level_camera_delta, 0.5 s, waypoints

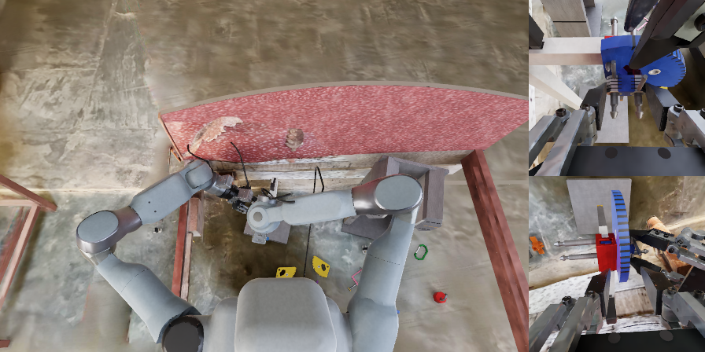R -7 1108 365, -3 91 41, -98 -11 17, 35. L -22 1163 374, 69 71 -18, -25 -1 -97, 41. Camera 1549, 0 91 40, 100 0 0

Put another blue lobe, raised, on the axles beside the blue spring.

R500494496500500500501 L497495500500500500524
